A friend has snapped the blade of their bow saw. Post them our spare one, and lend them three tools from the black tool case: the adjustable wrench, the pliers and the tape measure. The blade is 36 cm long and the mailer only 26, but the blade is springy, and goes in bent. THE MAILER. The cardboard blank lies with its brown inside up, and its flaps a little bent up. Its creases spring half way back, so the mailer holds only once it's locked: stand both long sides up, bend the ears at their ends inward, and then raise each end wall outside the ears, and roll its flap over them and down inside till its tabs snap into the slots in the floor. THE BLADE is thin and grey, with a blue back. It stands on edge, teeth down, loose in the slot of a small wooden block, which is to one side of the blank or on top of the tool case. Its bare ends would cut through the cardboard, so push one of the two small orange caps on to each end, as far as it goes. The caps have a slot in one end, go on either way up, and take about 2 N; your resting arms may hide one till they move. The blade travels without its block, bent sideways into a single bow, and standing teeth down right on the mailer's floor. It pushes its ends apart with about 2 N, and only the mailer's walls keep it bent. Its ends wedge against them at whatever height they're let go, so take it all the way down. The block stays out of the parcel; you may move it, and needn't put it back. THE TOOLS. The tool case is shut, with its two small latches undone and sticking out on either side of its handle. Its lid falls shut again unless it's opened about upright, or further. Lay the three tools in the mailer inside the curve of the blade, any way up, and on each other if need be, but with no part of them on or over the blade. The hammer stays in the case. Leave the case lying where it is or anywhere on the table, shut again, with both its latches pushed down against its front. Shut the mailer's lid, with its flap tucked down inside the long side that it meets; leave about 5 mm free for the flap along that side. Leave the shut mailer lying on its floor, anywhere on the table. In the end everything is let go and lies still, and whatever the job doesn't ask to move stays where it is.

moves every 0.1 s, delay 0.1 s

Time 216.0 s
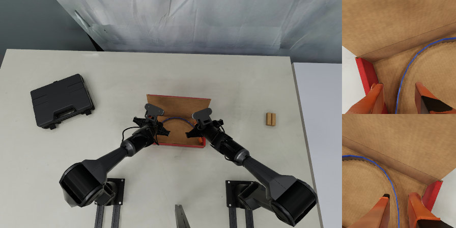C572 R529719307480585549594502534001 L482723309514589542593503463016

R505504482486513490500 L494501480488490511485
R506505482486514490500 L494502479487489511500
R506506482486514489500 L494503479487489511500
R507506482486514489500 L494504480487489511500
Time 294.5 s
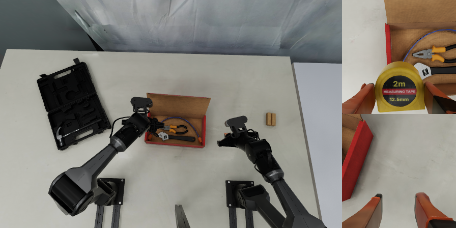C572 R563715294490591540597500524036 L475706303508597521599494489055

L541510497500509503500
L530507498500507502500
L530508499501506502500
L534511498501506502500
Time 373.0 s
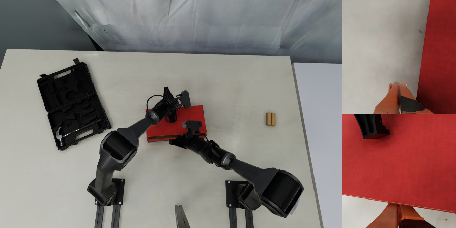C572 R507728293453580538588546512000 L500734336511593535519533407000

R496495491 L503504504506503498500
R497496491 L503504503505503499500
R497496493 L503504503503502499500
R497497495 L503504502
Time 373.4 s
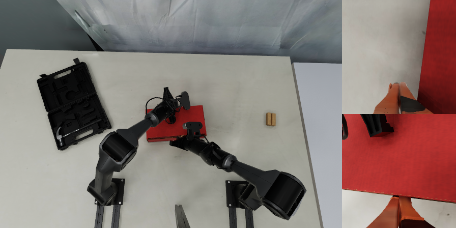C572 R506727292452579538587548511000 L500734336513591540519537409000

R497498495 L503503502
R497498495 L503503502
R497498495 L503504502
R497498495 L503503502
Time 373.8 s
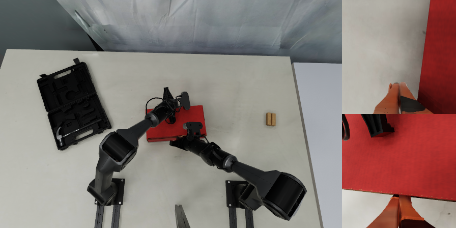C572 R506727292452579538587548511000 L500734336513591540519537409000

R497498495 L503503502
R497498495 L503504502
R497498495 L503503502
R497498495 L503503502
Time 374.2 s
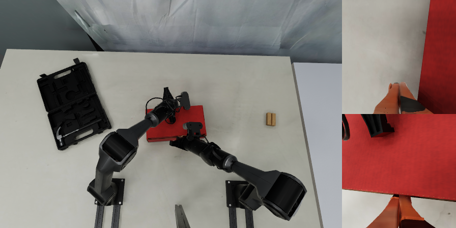C572 R506727292452579538587548510000 L500734336513591540519537409000

R497498496 L503504502
R497498496 L503503502
R497498496 L503503502
R500494488500498501500 L503503502
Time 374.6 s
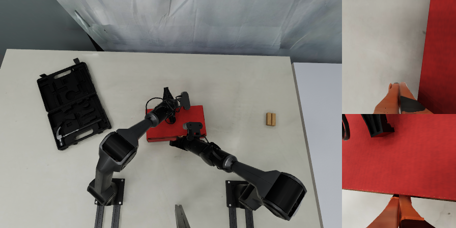C572 R506726291452579538587548510000 L500734336513591540519537409000

R503490480499497502500 L503503502
R503485483 L503503502
R503486486498497498500 L503503502
R503493497498498495500 L503503501
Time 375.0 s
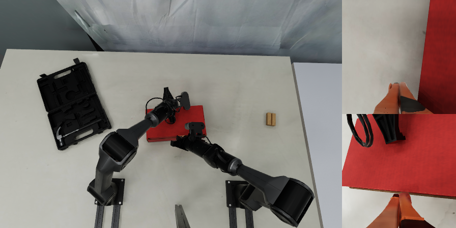C572 R506719291448575541584552512000 L500734337513591540518538409000

R501498507499499494500 L502503501
R502508512499499494500 L502494505
R502520512498499493500 L502485509
R502528503497498493500 L497472508
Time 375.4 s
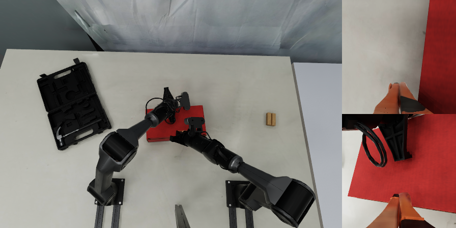C572 R506717297449575543585551513000 L500734337513591540517538409000

R501528496497498495500 L493458508
R500523493498498497500 L493453508503499497500
R502522490497498497500 L487458523505494493540
R503524488497498496500 L483465537507490489540
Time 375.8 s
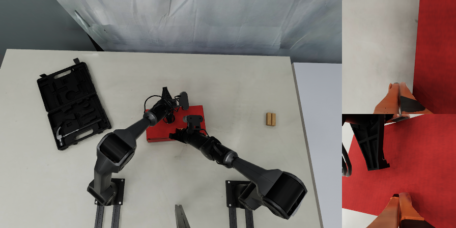C572 R505722300451575544586549513000 L496731335509594534516532407013

R503525488496497496500 L479472545507487488536
R502523488496497496500 L476475546508486488517
R502522487496497497500 L475477546508486488506
R503523486495497496500 L474477546509486487500
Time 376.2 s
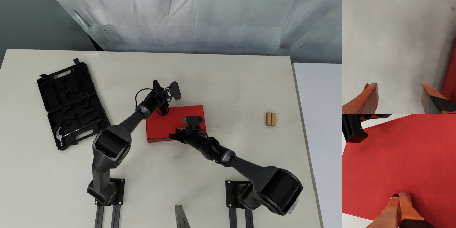C572 R505724300451574545586549513000 L487731344510593535532530410049

R504522484495497496500 L473476547510486487500
R504520484494497496500 L471475546511487488500
R504518483494497496500 L470474546511487489500
R504511482494497495500 L469473544512487489500
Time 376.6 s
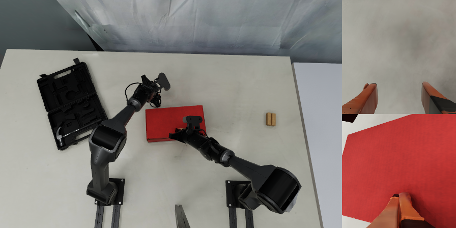C572 R505725301450574546586550512000 L476732354512592537549527417050

R504504481494496495500 L467473543512486490500
R505497481494496495500 L466473543512486490500
R504487480495496496500 L464472542512486491500
R502478479495497497500 L462472540513486491500
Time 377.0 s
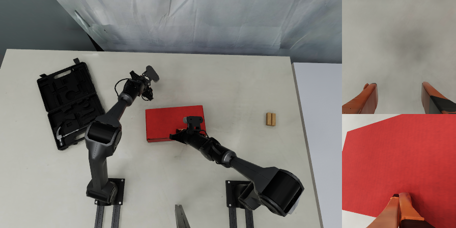C572 R506722299451575544586549512000 L464733362512591540563524426050

R502475478495497497500 L461472539513486491500
R515484479496499496500 L459471538514487492500
R529494480498499495500 L458470537514487493500
R538502480498500494500 L457470536514487494500
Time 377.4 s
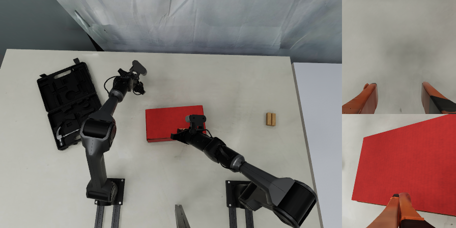C572 R509712297450574545586550512000 L452734369512589545575521437050

R543506481498501493500 L456470534514487494500
R543506481498502493500 L455470533514487494500
R542506482499502493500 L454469532514486494500
R542506482499502493500 L452469530514487495500
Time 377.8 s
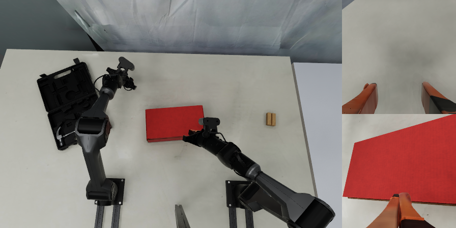C572 R522709295454574550587548509000 L439735374511587549584518449050

R542507482500501492500 L451468528515487496500
R542507482500501491500 L450468527515487497500
R542507482499502491500 L449468525515486497500
R541507483499503491500 L449468524515486497500
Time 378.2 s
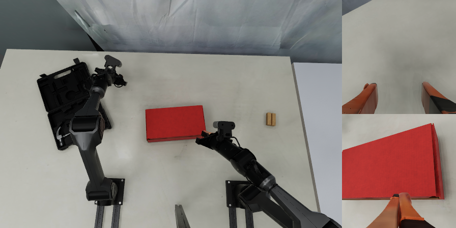C572 R536706293460573556589544506000 L425735377508584554591516462050

R541507483500503491500 L448468523515487498500
R528510484498501493500 L447467521515487498500
R514512486496499494500 L446467519514487499500
R504513487495498496500 L446466517514486499500
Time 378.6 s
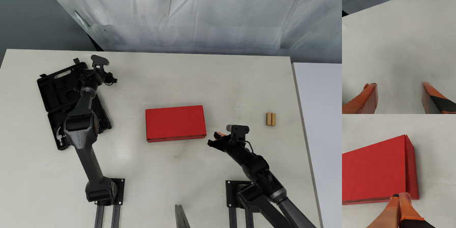C572 R546705292466572561592540504000 L410736380504581558596513476050

R501513488495498497500 L445466516514486500500
R501513488495498497500 L444466514515486500500
R500513488494498497500 L444466513515486499500
R500513488494498497500 L444466511515486500500
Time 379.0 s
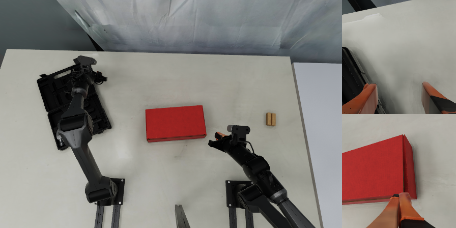C572 R546705292467572561592540504000 L398736380499579561599511488050

R500513488494498497500 L443466509514487501500
R500513489495497497500 L443466507514487502500
R500512489495497497500 L443466505514487502500
R500512489495497497500 L442465504514486502500
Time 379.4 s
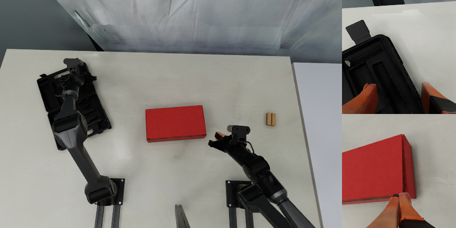C572 R546705292467572561592539504000 L381736379493576564600507503050

R500512489495498498500 L442465503514486503500
R500512489495498498500 L442465501514486503500
R500512489495498497500 L442465499514486503500
R500512489495498497500 L442465497513486503500
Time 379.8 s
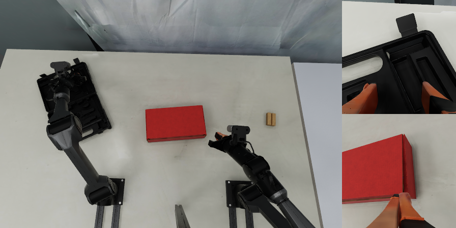C572 R546705292467572561592539504000 L367737376486573567599504517050

R500512489495498498500 L442464496513487504500
R500512489495498498500 L443464494513487505500
R499512488495497498500 L445465494513487505500
R499512489495498498500 L456465497511490506500
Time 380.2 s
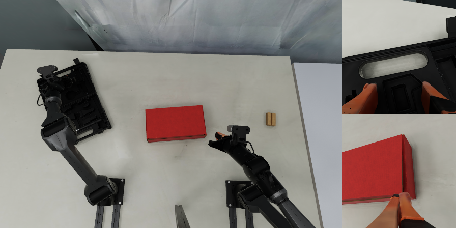C572 R546705292467572561592539504000 L355737372480571567596501528050

R500513489495498497500 L461464498511491506500
R500513489495498498500 L465464498510492506500
R500513489495498497500 L466464499510492506500
R499512489495497497500 L467464499510492506500
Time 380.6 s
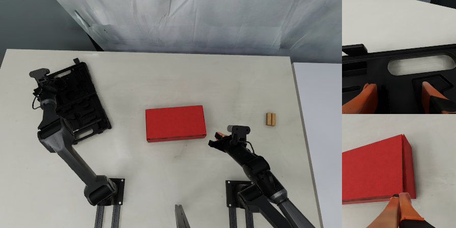C572 R546705292467572561592539504000 L347737369476569568594499534050

R499512489495498498500 L469464499510493507500
R499512489495498498500 L472464500509494507500
R499512489495498498500 L474464501509494507500
R499512489495498498500 L475465501509495506500
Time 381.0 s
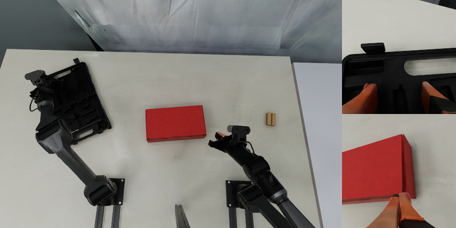C572 R546705292467572561592539503000 L343737367473568568592498539050

R499512489495498498500 L474465501508495507500
R499512489495498498500 L474464501508495507500
R499512489495498498500 L477464502508495507500
R500510491495498498500 L480465504508496507500
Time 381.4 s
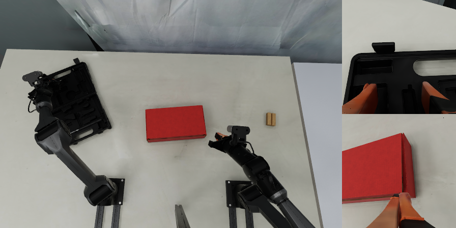C572 R546706291467573559592539503000 L340737366471568568591498541050

R501507494497499498500 L482465504508497507500
R500504496 L482464505507497508500
R500503498 L482464504507497508500
R500502498 L482464504508496507500
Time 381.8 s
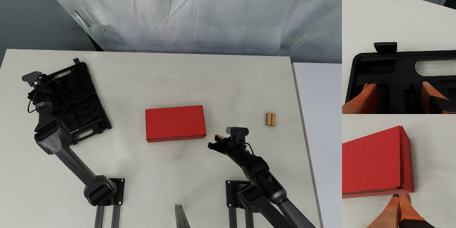C572 R546707289467575558592538503000 L340737366471568568591497541050

R501502498 L483464504507497507500
R501502498 L483464505508497507500
R501502499 L483464505508497507500
R500502499 L483464504507497507500
R500502498 L483465504507497507500
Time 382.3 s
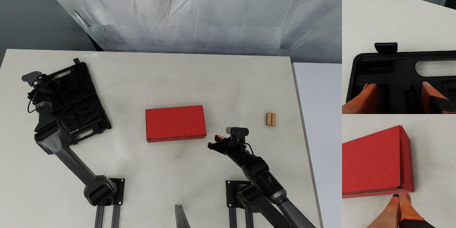C572 R546708289467575558592538503000 L340737366471568568591497541050

R500502498 L483465504507497508500
R500502499 L483464504507497507500
L483464504507497507500
L483465504507497507500
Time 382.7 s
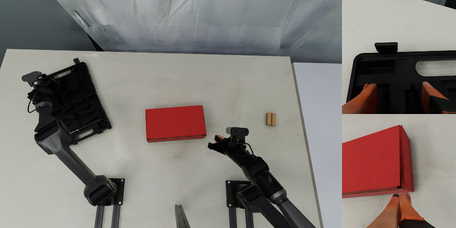C572 R546708289467575558592538503000 L340737366471568568591497541050

L483465505507497507500
R500500500500500500500 L500500500500500500500
hold
L497493501
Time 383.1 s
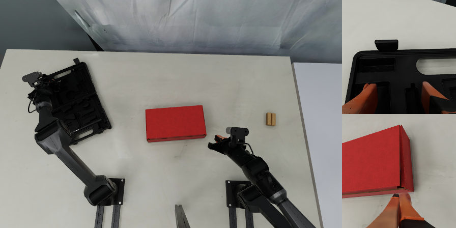C572 R546708289467575558592538503000 L340740365472569566591497542050

L494485502503499503500
L494485502503499503500
R486504505499498502500 L491476504505499504500
R472507509497497503500 L489467506507499506500
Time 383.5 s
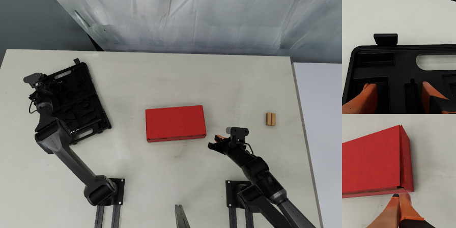C572 R546708289467575558592538503000 L340740365472569566591496542050

R467506512498496504500 L488462506508498508500
R463506515498497505500 L481460511509498509500
R460506517499496505500 L473458515511497510500
R462505516499497505500 L470456518512497511500
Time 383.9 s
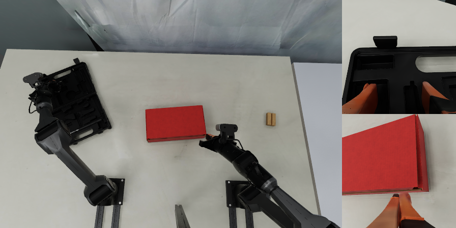C572 R536712292463577552591540505000 L340739367472568568591496542050

R461506516499497505500 L475459513510497510500
R459508515498497505500 L481462508508497508500
R462508514498498504500 L483464505507497507500
R461510511498498505500 L484464504507497507500
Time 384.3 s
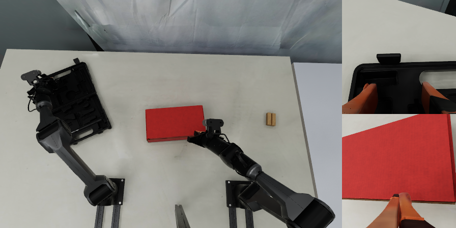C572 R524716296458577548590543508000 L337737370470564570591497541050

R461512510499498505500 L485464504507497507500
R463513509499497504500 L485464504507497507500
R475516507500499504500 L485464504507497507500
R487517505500500503500 L485464504507497507500
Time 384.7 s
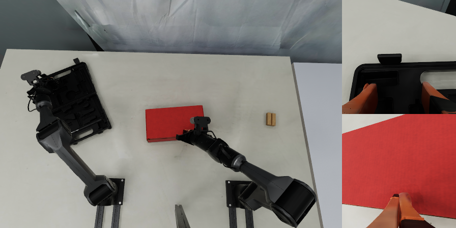C572 R512722298454577544588547510000 L337737370470565570591498542050

R494513504 L485464504507498507500
R498514502 L485464504507498507500
R499514501 L485464504507497507500
R499513501 L485464504507497507500
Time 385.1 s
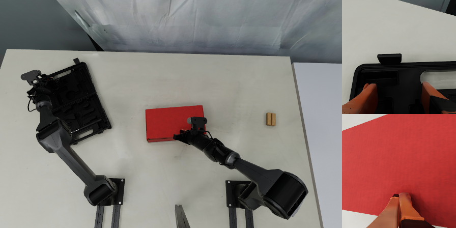C572 R510725299453576545587548509000 L337737370470565570591498541050

R499513500 L485464504507497507500
R500514499 L485464504507497507500
R501514499 L485464504507497507500
R501511499 L485464505507497507500
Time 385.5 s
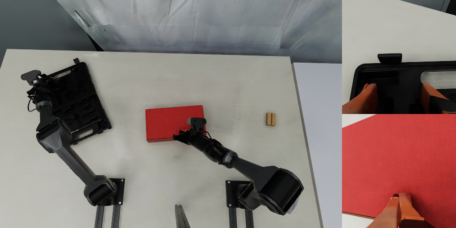C572 R510728299453575545587549510000 L337738370469565570591498542050

R502512498 L485464505507498507500
R503514497 L485464505508498507500
R503514497 L486464505507498507500
R504513496498500497500 L485464504507497507500
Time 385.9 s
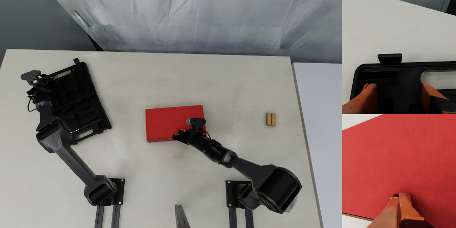C572 R509728300451574546586550511000 L337737370470565570591498541050

R505513496497500497500 L485465504507497507500
R505514496497500497500 L485464504507497507500
R505514495497500497500 L485464504507497507500
R506514495497500497500 L485464504507497507500
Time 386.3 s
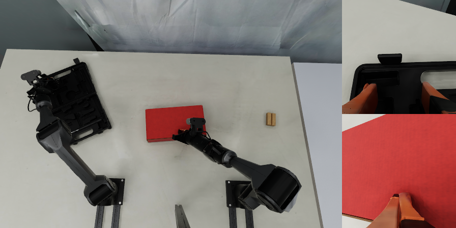C572 R508728300450573547585551511000 L337737370469565570591498542050

R506513495497500496500 L485464505507498507500
R506514495497500496500 L485464505507498507500
R506514495497500496500 L485464504507498507500
R506514495497500496500 L486464504507497507500
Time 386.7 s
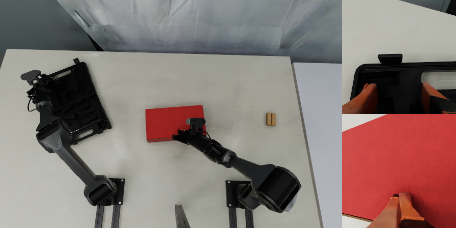C572 R508728300450573547585551512000 L337737370469565570591498542050

R506513495497500496500 L486464504507497507500
R506513495497500496500 L485464504507497506500
R506514495496500496500 L486465504507498507500
R506514495496500496500 L486464505507498507500
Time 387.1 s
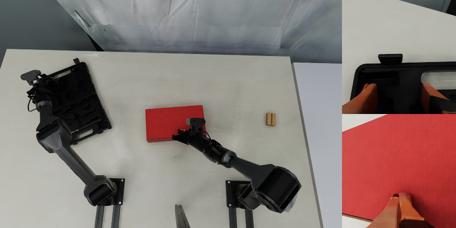C572 R508728300450573547585551512000 L337737370469565570591498542050

R506513495496501497500 L486464504507498507500
R506514495496500496500 L486464504507497506500
R506514495497500496500 L486465504507497506500
R500500500500500500500 L500500500500500500500
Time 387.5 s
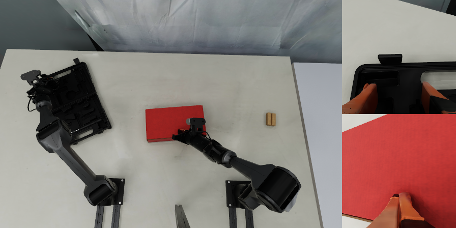C572 R508728300450573547585551512000 L337737370469565570591498542050

hold
L497494500
L494487501503499502500
L494487502503499502500
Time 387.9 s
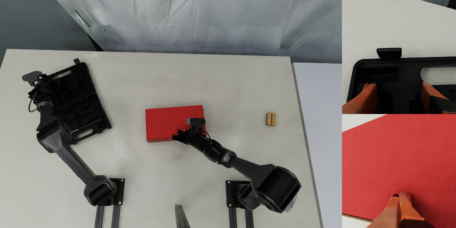C572 R508728300450573547585551512000 L338740369470566569591498541050

R506488497499501499500 L494480501504498502500
R511474495 L494472500504498503500
R512470494 L494470500505498504500
R520470494500502499500 L493465500506497504500
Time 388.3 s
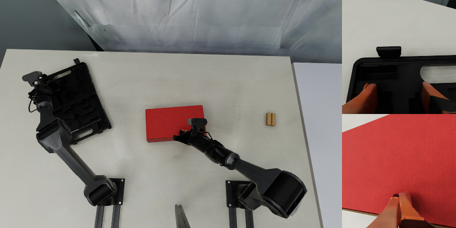C572 R511723298452574546586550511000 L338740368471567569591497542050

R528473494501503498500 L491458501507498506500
R528478494501503498500 L489456501507498507500
R533485491501503497500 L486450501508497508500
R538489489501503496500 L483445501509497509500
